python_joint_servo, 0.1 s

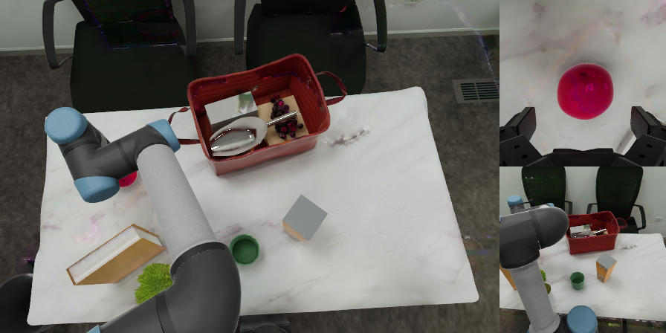R joints -158 -64 92 -118 -90 -164, 538 357 125, 0 -1 -100, -11 99 -1, 85. Camera 205 34 1104, 28 -4 -96, -12 -99 1
arm.servo_j([-2.763, -1.117, 1.606, -2.055, -1.573, -2.871])
arm.gripper.move(0.085)

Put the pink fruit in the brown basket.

arm.servo_j([-2.762, -1.102, 1.617, -2.081, -1.574, -2.869])
